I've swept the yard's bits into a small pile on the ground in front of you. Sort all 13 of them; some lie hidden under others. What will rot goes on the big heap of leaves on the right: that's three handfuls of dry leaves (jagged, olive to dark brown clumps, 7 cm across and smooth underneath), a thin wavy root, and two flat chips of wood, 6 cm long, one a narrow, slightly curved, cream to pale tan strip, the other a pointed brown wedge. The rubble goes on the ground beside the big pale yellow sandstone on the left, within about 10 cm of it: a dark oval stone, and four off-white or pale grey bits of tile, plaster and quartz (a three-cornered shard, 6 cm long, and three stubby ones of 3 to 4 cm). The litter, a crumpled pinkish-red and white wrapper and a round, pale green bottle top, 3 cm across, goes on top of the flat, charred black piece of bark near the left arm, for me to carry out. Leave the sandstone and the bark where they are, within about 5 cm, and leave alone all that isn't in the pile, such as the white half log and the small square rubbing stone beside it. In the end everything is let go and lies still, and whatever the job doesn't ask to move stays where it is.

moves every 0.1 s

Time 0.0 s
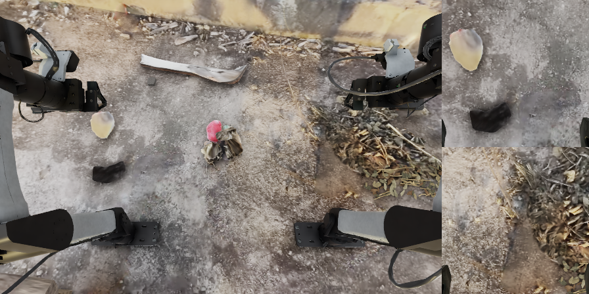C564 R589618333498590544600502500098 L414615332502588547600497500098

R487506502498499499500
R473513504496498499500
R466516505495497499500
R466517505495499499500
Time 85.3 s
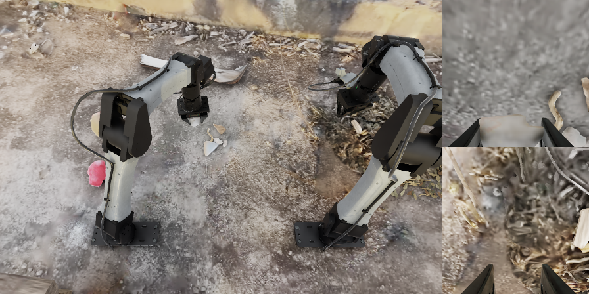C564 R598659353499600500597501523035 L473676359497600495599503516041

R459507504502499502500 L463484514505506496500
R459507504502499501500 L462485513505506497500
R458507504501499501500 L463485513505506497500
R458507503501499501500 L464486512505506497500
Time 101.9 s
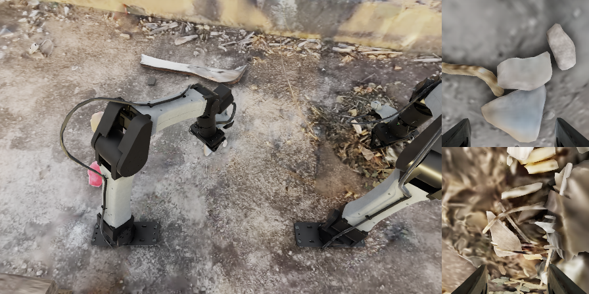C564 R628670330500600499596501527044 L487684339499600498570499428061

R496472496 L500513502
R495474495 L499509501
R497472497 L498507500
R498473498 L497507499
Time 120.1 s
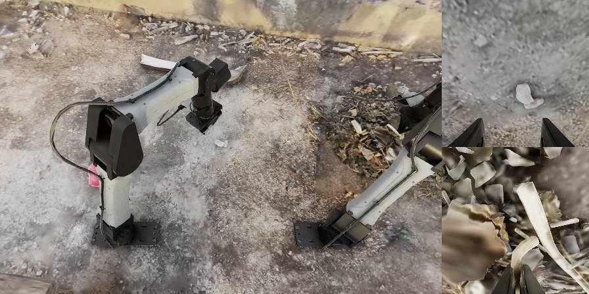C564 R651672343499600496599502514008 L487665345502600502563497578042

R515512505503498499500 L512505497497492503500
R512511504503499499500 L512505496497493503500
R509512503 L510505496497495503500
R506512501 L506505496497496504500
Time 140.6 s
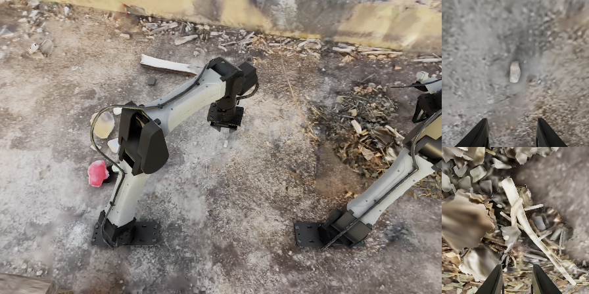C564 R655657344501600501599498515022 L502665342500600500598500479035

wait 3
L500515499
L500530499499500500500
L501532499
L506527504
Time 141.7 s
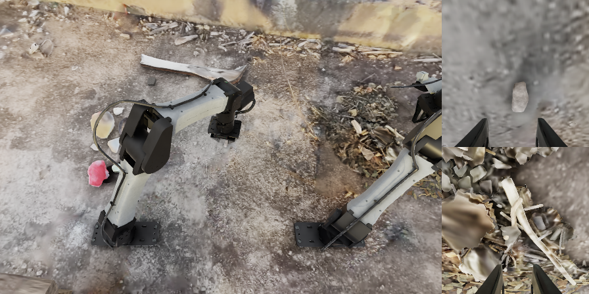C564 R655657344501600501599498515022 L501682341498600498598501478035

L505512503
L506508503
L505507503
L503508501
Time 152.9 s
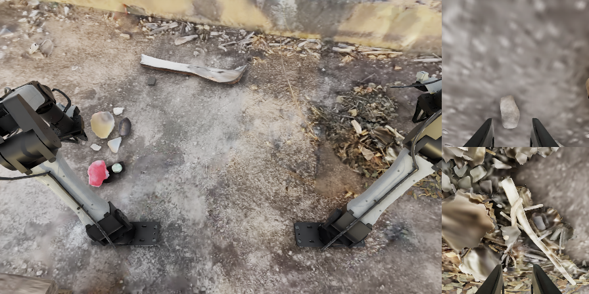C564 R655657344502600501599498515022 L367684346501600499594500533028

L499429502
L501427498
L505431493497500499500
L508456489495500497500
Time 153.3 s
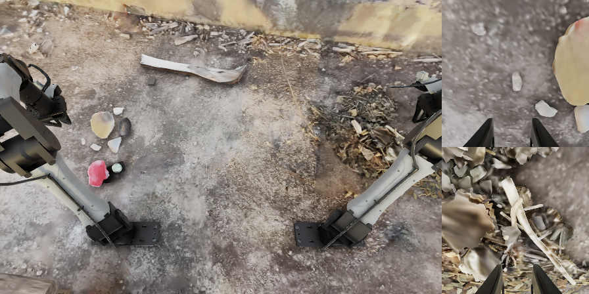C564 R655657344502600501599498515022 L364661349497600505594501533028

L509479488494500496500
L508497487494500496500
L505501492495500497500
L502501496497500499500
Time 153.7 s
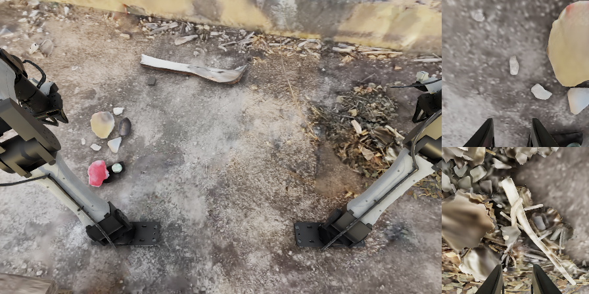C564 R655657344502600501599498515022 L366658347500600501594500533028

L501501498
hold
hold
L498501501
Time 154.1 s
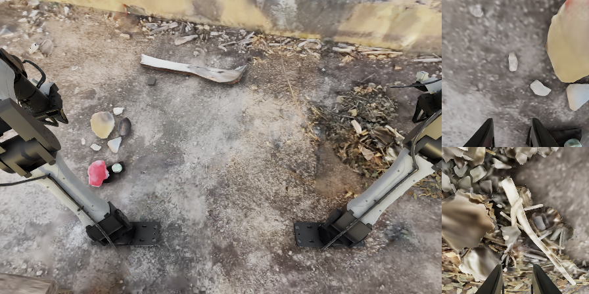C564 R655657344502600501599498515022 L367657346500600500594500533028

L499502501
L499503500
L499504500
L499504500
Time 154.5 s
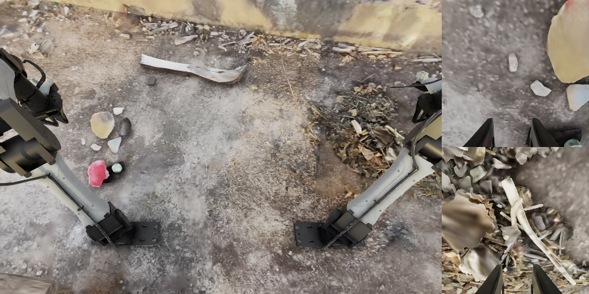C564 R655657344502600501599498515022 L367657346500600500594500533028

L500502500
hold
hold
hold
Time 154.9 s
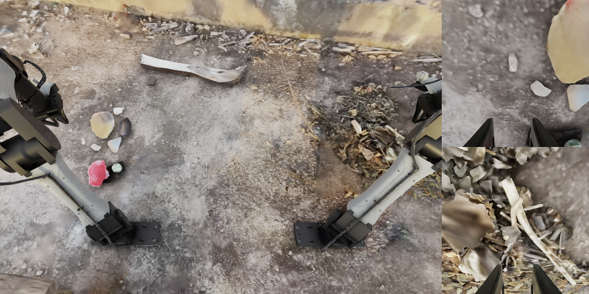C564 R655657344502600501599498515022 L367658346501600499594500533028

hold
hold
hold
hold
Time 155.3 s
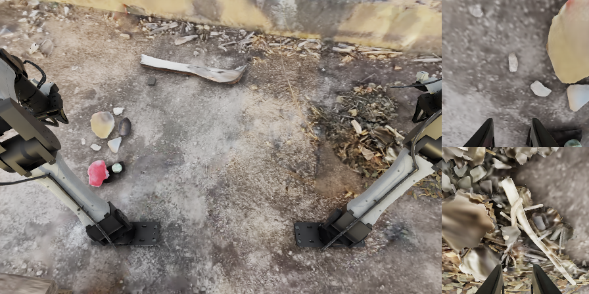C564 R655657344502600501599498515022 L367658346500600499594500533028

hold
hold
hold
hold
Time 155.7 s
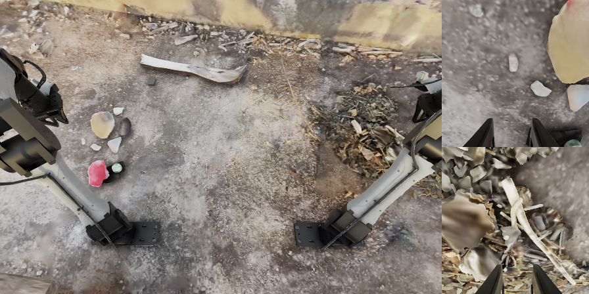C564 R655657344502600501599498515022 L367658346500600499594500533028

done
